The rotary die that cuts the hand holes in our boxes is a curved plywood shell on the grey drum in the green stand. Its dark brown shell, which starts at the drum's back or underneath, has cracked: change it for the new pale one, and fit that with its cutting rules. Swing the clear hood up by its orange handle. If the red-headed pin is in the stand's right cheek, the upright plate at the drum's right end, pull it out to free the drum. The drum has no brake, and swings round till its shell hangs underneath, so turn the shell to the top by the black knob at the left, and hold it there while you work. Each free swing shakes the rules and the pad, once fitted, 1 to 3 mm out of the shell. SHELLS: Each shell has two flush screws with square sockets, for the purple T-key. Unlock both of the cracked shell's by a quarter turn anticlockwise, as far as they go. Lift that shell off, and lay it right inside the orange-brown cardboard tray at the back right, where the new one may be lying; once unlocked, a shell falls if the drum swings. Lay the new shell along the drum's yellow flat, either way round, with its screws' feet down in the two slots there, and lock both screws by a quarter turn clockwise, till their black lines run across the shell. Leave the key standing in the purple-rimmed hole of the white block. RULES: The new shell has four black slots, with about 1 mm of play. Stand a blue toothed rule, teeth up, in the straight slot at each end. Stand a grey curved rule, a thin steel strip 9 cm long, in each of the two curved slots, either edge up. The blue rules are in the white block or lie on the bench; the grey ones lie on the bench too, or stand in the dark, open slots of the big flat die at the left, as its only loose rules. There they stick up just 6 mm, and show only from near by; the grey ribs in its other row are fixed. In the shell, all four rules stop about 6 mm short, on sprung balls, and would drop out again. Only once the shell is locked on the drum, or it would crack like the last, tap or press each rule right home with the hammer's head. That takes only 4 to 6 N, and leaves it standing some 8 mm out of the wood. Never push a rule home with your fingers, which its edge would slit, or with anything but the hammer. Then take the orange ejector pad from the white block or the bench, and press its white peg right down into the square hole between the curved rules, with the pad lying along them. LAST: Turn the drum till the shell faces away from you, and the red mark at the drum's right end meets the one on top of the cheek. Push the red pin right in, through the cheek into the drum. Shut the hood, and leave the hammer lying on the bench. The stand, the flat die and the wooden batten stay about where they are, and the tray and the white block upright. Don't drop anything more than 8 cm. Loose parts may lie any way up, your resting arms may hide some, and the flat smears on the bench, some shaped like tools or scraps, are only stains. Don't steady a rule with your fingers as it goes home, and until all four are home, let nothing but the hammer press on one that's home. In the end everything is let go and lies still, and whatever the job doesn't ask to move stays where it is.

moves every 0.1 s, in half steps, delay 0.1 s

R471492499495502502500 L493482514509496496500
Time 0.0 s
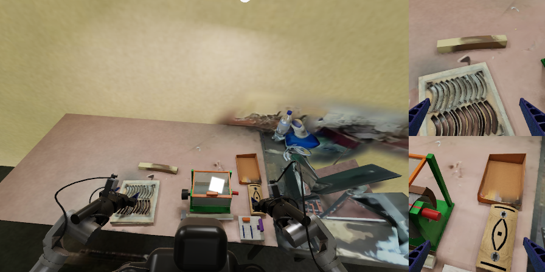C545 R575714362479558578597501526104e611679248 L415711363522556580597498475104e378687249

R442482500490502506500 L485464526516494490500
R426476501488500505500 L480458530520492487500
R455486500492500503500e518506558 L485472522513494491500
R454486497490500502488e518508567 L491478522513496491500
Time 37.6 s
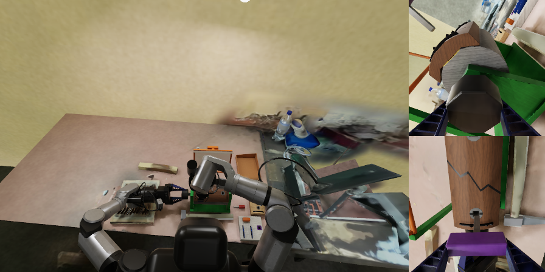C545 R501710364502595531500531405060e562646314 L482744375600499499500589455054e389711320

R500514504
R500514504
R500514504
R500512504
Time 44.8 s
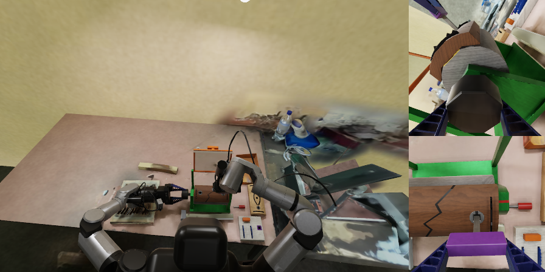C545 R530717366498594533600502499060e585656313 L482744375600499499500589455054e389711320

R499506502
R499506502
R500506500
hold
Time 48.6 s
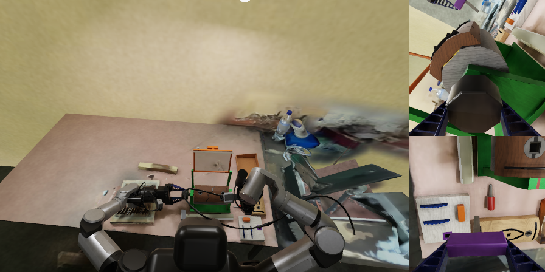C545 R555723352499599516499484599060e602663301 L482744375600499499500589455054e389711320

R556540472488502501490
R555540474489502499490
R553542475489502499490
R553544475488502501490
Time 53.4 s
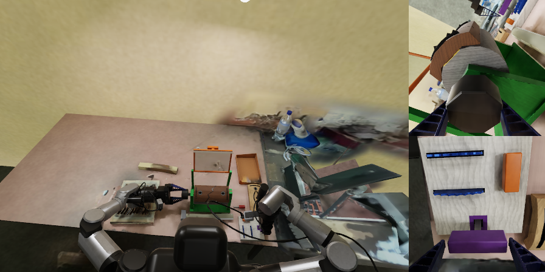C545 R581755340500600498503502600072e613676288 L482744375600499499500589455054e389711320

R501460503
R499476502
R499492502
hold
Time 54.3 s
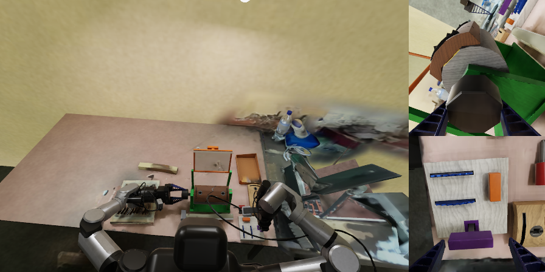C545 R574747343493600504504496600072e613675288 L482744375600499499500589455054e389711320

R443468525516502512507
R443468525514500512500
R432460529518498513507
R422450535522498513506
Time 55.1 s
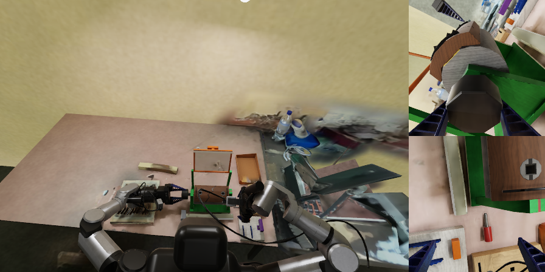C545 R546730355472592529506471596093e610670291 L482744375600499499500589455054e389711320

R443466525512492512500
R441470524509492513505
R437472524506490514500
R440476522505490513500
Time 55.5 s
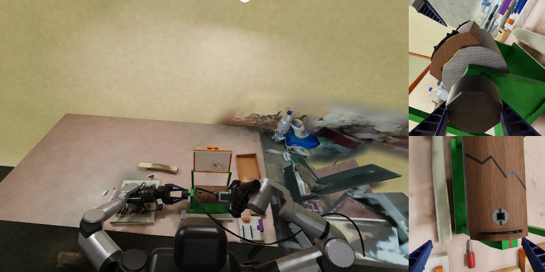C545 R533723360462586534503464593101e607668295 L482744375600499499500589455054e389711320

R442482523502492514500
R443490521497492514500
R451494518496494513500
R462496514496496512500
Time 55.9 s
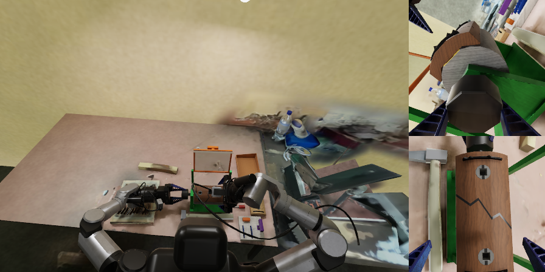C545 R521720364451582532500464593102e604666301 L482744375600499499500589455054e389711320

R480498508499498506500
R487508507498498504500
R488514510497498505500
R490518511
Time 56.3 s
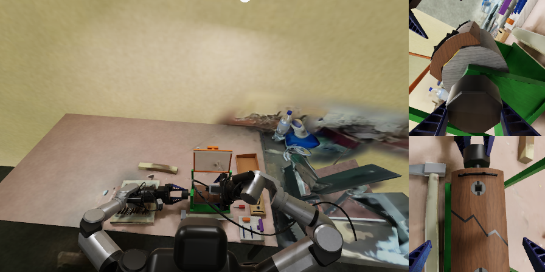C545 R517721366447579530500465594102e603667304 L482744375600499499500589455054e389711320

R494516508498500504500
R493512505
R494510504496500503500
R494510504
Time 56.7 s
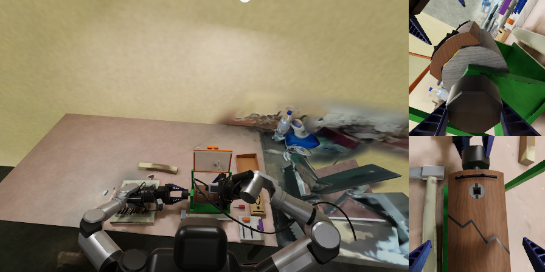C545 R515723368445578528501467594102e602667305 L482744375600499499500589455054e389711320

R495510506498500504500
R495510506
R498508504
hold
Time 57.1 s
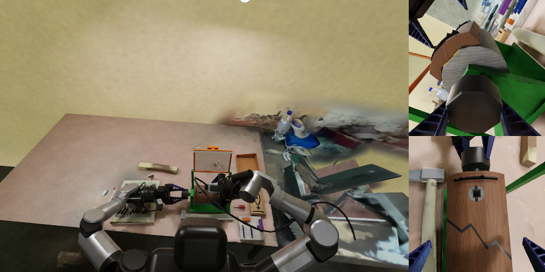C545 R514725368443578527501468595102e602668306 L482744375600499499500589455054e389711320

hold
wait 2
R496518507
R496532513500498500500
R498530508
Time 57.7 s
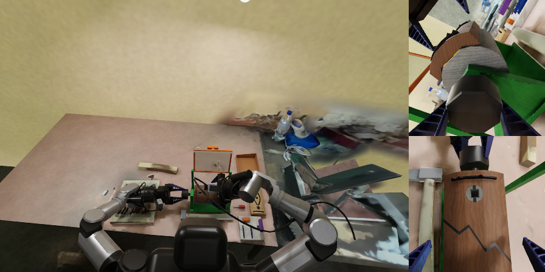C545 R514727370443578528501467594102e602668307 L482744375600499499500589455054e389711320

R501522507
R498520508
R499520506
R501512503
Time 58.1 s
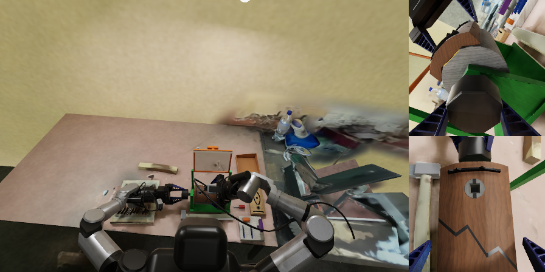C545 R513732371443578527501468595102e601670309 L482744375600499499500589455054e389711320

R502504501
hold
R500500500500500500460
R500500500500500500460
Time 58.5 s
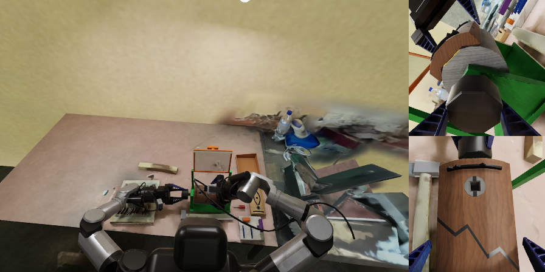C545 R514733372443578527501468595096e601670309 L482744375600499499500589455054e389711320

R500500500500500500470
R500500500500500500477
R500500500500500500476
R500500500500500500476
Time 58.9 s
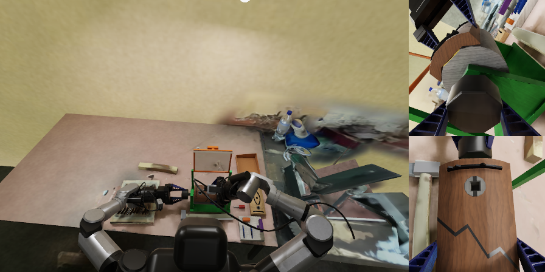C545 R514733372443578527501468595084e601670309 L482744375600499499500589455054e389711320

R498496499
R496494498
R496494498
R494492499
R494492499
R495492497
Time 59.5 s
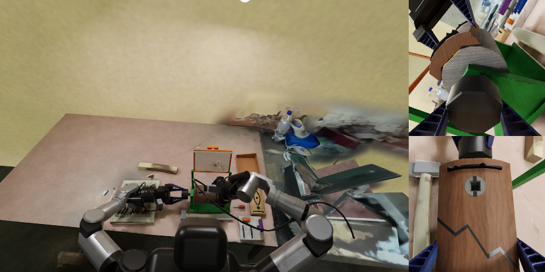C545 R513733371443578527501468595084e601670309 L482744375600499499500589455054e389711320

R498494499
R501494498
R503494499
R503494499
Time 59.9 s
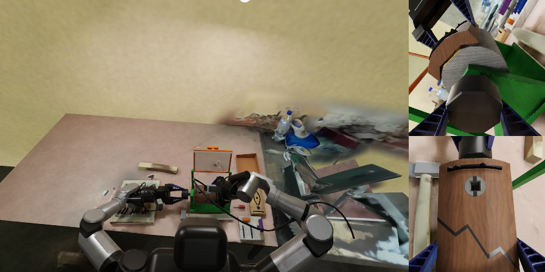C545 R513732371443578527501468595084e601670309 L482744375600499499500589455054e389711320

R503494499
R501494498
R501494498
R498494499
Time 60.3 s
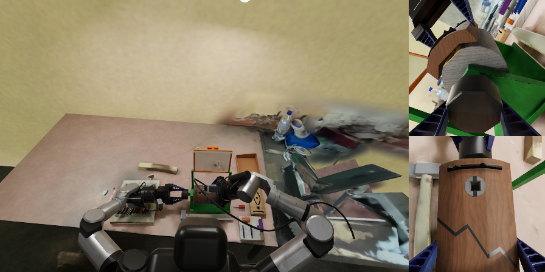C545 R513732371443578527501468595084e601669309 L482744375600499499500589455054e389711320

R498494499
R498496499
R498496499
R498496499
R498496499
R498496499
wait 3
R499478493
R500458487
R522456478495506502490
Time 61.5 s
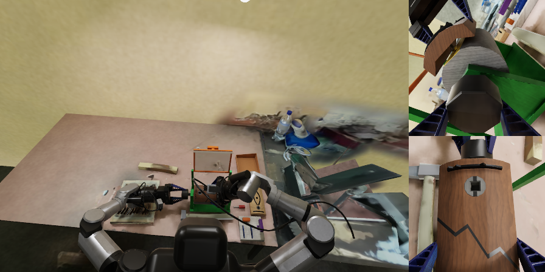C545 R513729369443578526500468595084e602669308 L482744375600499499500589455054e389711320

R550468471487516503490
R563476469486520502490
R534486481493510501490
R538488495493512501490
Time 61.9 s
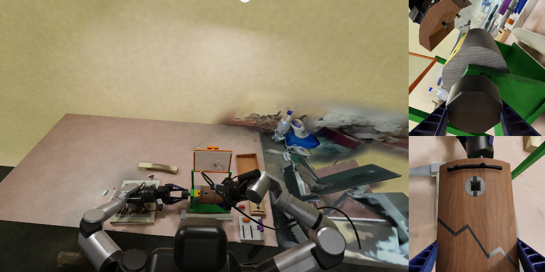C545 R522723364445580525510476597084e606669300 L482744375600499499500589455054e389711320

R559488494487520503490
R565486499487522503490
R564492505487522503490
R569494514487524503490
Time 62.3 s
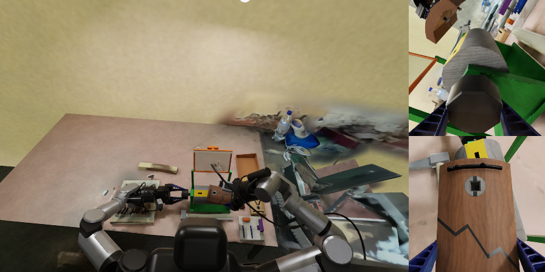C545 R533721362447581525521484596084e609670295 L482744375600499499500589455054e389711320

R566496515487524503490
R565500521489524504490
R567502527490526502490
R567504527490526502490
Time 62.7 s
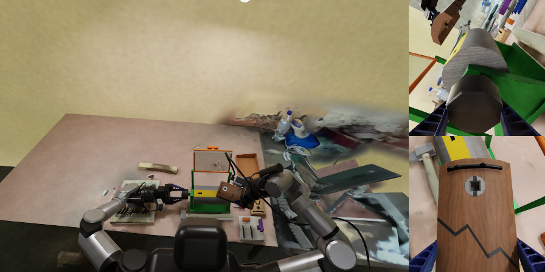C545 R546720365450582527537492592084e610672292 L482744375600499499500589455054e389711320

R563506531491524500490
R565510536491526500490
R560512536493526501490
R559516538494526499490
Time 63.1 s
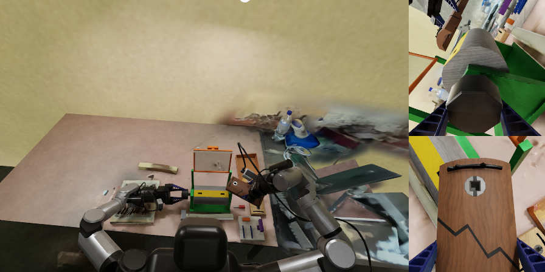C545 R558721372455584531553498585084e611672293 L482744375600499499500589455054e389711320

R559518543494526499490
R556518544494526499490
R555520547495526497490
R550522552495526497490
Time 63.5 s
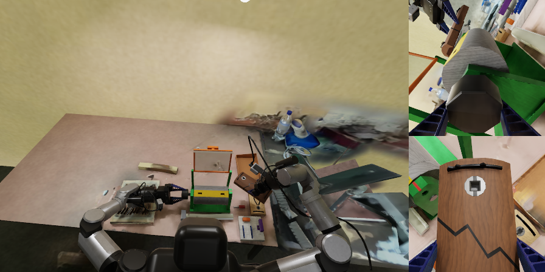C545 R570724380461586535567500574084e610672296 L482744375600499499500589455054e389711320

R550524552496526498490
R547526554497526496490
R544528555497528496490
R540528558497526496490
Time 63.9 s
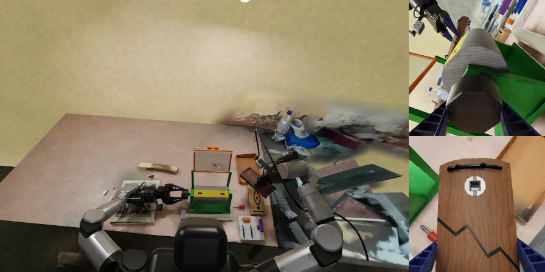C545 R579729391470587539580501560084e607672302 L482744375600499499500589455054e389711320

R530518535499516497490
R522520538501516498490
R524526554501522498490
R529532563502526496490
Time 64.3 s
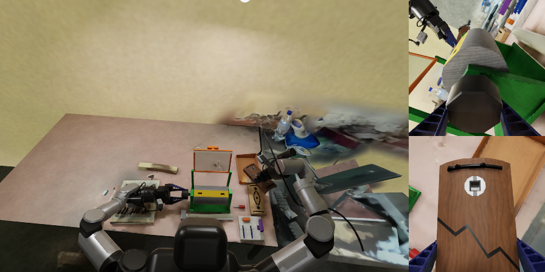C545 R584733400477588542587500549084e604673308 L482744375600499499500589455054e389711320

R521520539501516498490
R513522538501516498490
R511528555503522499490
R508534564504524500490
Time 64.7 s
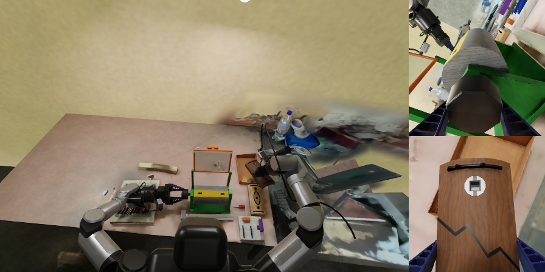C545 R587738410484587546593498536084e599675316 L482744375600499499500589455054e389711320

R504532564506526501490
R495534564507526499490
R489532562507524499490
R483532556506524501490
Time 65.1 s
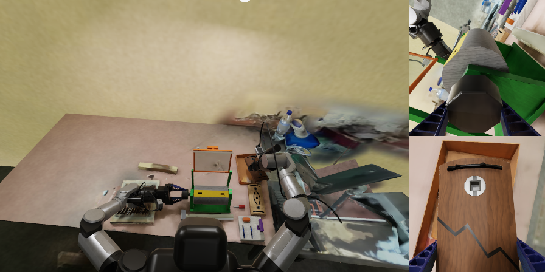C545 R585744424492585552598498518084e591678325 L482744375600499499500589455054e389711320

R479530556507524504490
R472530557507522504490
R487518536504514500490
R501532512
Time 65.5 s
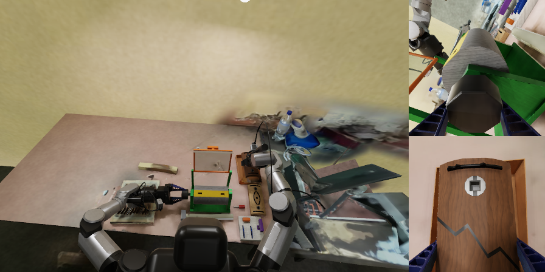C545 R579749435498582557600500503084e583683332 L482744375600499499500589455054e389711320

R513546502
R506548496
R504538497
R502532501
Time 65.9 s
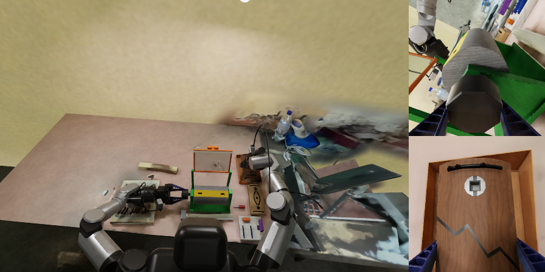C545 R580756435499582557600500501084e582686334 L482744375600499499500589455054e389711320

R505532498
R506524501
R504520500
R504514500
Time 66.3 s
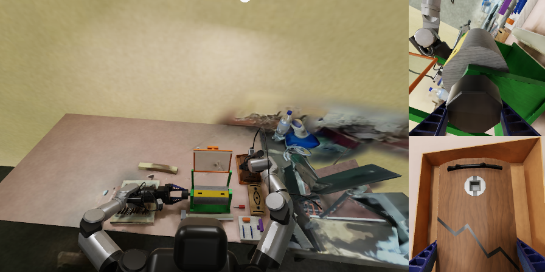C545 R579762435499582557600500501084e582688334 L482744375600499499500589455054e389711320

R504512500e507514499
R504512500e507514499
R503512499
R504512500
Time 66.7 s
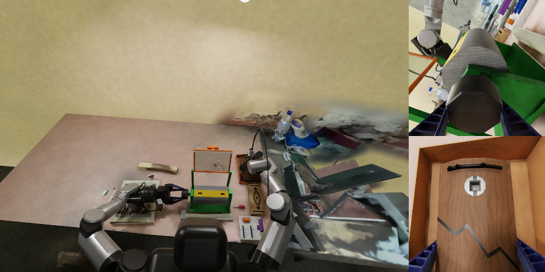C545 R579765435499582557600500502084e583690334 L482744375600499499500589455054e389711320

R504512500
R504508502
R504504500
R504502500
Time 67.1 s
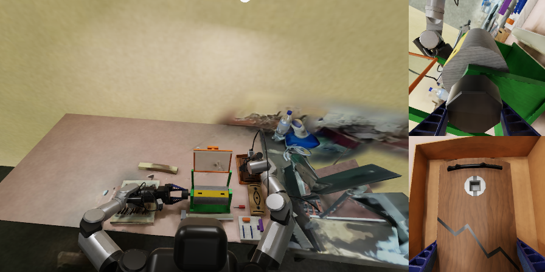C545 R579766435499582557600500501084e583691334 L482744375600499499500589455054e389711320

R503502499
R503502499
R504502500
R504502500
R504502500
R503502499
R503502499
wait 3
R503502499500500500514
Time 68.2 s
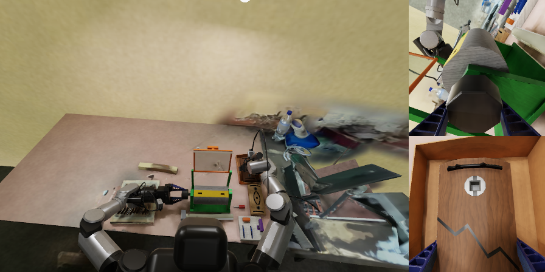C545 R579766436500582557600500501084e583691334 L482744375600499499500589455054e389711320

R503502499500500500507
R503502499500500500505
hold
hold
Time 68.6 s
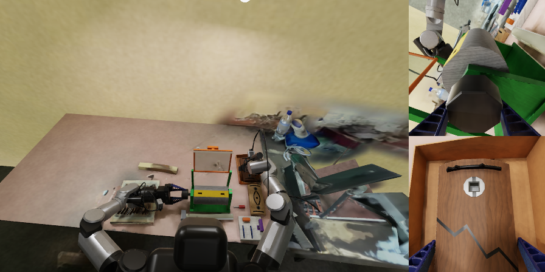C545 R580766436500582557600500501091e583691334 L482744375600499499500589455054e389711320

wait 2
R500480500
R500460500
R498446504
R499446502
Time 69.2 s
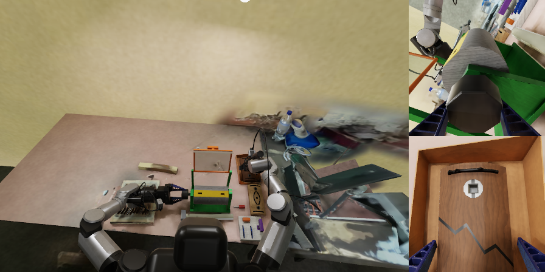C545 R580762435500582557600499501091e583689334 L482744375600499499500589455054e389711320

R499446502
R499446502
R499466502
R499486502
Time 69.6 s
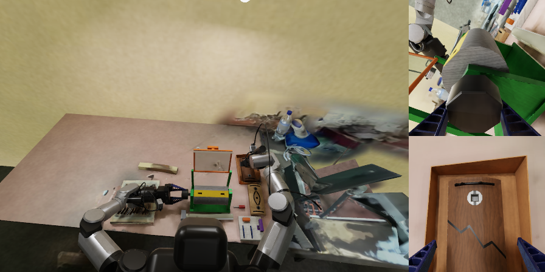C545 R580752435500582557600499501091e583685333 L482744375600499499500589455054e389711320

hold
hold
R499490470493502501500
R500482442486502502500
R501474431485502499500
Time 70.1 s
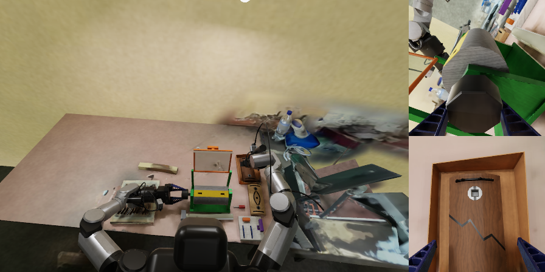C545 R580750431500584554600500500091e584683331 L482744375600499499500589455054e389711320

R499484430485502499505
R498490428487500500505
R502494428487500500500
R503504430487500500500
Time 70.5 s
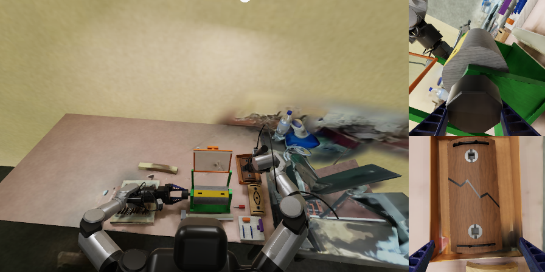C545 R580747417500589545600500499095e591676325 L482744375600499499500589455054e389711320

R505516431488502501500
R509524428489502499500
R509524428489500499506
R506524429488500501506
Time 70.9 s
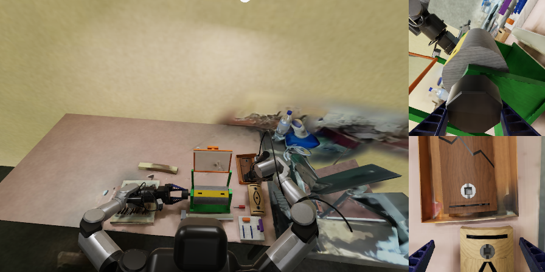C545 R582751403501593538600501497096e597674317 L482744375600499499500589455054e389711320

R507522436491500500500
R504514460494500499500
R503510466494500499500
R503506466494502499500
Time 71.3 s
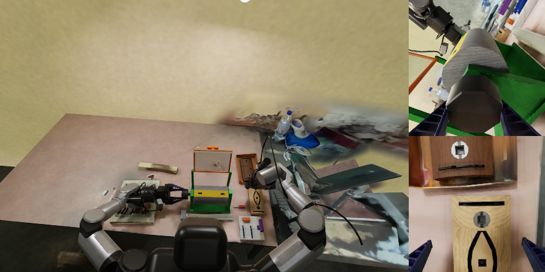C545 R583754392501595532600500497101e601674312 L482744375600499499500589455054e389711320

R503506466
R502504474496500500500
R502504479
R502504483497500501500
